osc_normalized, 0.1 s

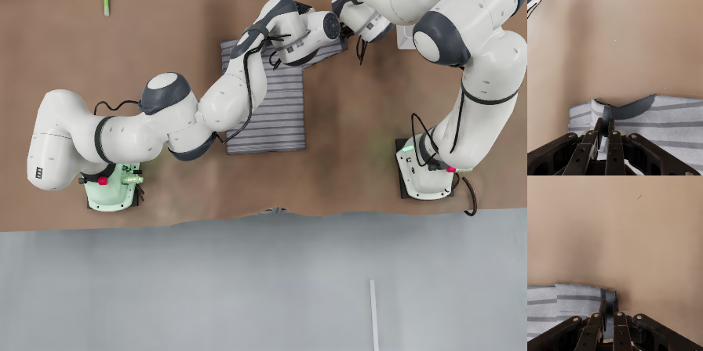R 449 -297 24, 17 23 -96, 13 -97 -21, 11. L 417 -17 77, 37 47 -80, 1 -86 -51, 11. Camera -287 13 1303, 18 0 -98, -4 -100 -1

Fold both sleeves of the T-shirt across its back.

[0.000, 0.000, 0.000, 0.000, 0.000, 0.000, 1.00, 0.000, 0.000, 0.000, 0.000, 0.000, 0.000, 1.00]
